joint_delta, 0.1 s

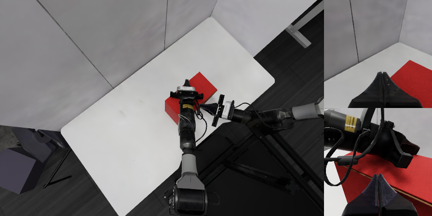R joints 57 82 -29 38 -40 -28, 283 -42 234, 82 54 -21, 55 -84 0, 0. L joints -43 106 -69 3 -15 -3, 412 -56 238, 69 -65 -31, -68 -74 3, 0. Camera 280 197 948, 15 -13 -98, -62 -78 1

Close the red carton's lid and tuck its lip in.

L500507515492475528500
